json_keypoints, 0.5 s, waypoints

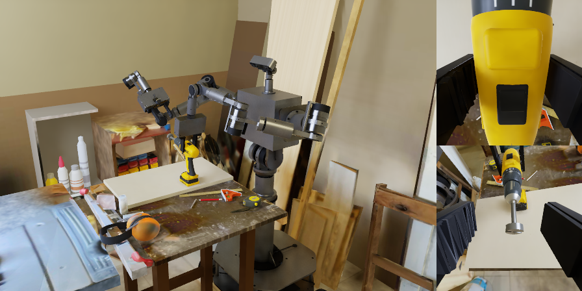R 356 -309 301, -12 77 -63, 97 -3 -22, 60. L 345 -95 200, 0 -20 -98, -100 1 0, 53. Camera 1237 1479 870, -53 -78 -34, -83 56 0
{"right": {"points": [369.7, -401.3, 376.7, 316.6, -307.8, 310.2, 394.4, -310.3, 292.4]}, "left": {"points": [345.3, -71.4, 317.9, 309.0, -94.9, 200.2, 381.8, -95.4, 200.4]}}

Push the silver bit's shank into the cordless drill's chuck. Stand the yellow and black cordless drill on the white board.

{"right": {"points": [370.2, -401.6, 377.0, 316.4, -308.1, 310.7, 395.3, -310.1, 293.2]}, "left": {"points": [346.8, -72.2, 317.8, 301.1, -96.0, 200.1, 393.1, -96.6, 200.5]}}
